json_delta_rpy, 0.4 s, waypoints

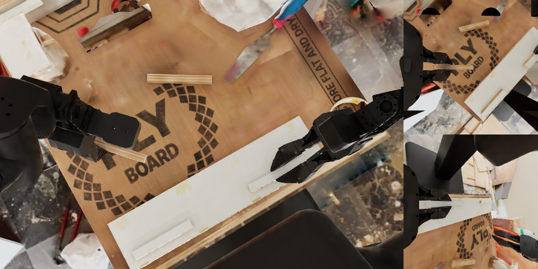R 173 -160 54, -3 70 -71, 99 -5 -9, 16. L 391 107 63, -6 -6 -100, -66 75 0, 15. Camera 169 19 1006, 15 -9 -99, -51 -86 0

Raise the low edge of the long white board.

{"right": {"position": {"x": -8.2, "y": -1.3, "z": -0.6}, "rotation": {"roll": -0.2, "pitch": -6.6, "yaw": 0.0}, "grip": 0.00}, "left": {"position": {"x": -16.2, "y": 9.8, "z": -1.9}, "rotation": {"roll": 0.1, "pitch": 0.1, "yaw": -16.3}, "grip": 0.00}}
